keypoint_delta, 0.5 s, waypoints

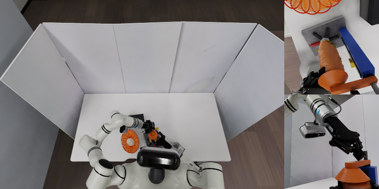R 61 1135 363, -76 -14 63, 64 1 77, 52. L 51 1077 395, 64 77 9, 7 -17 98, 0. Camera 1311, -2 85 53, 100 2 0

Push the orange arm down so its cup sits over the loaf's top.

R502502501508496508492498490 L500503500501500500501500500
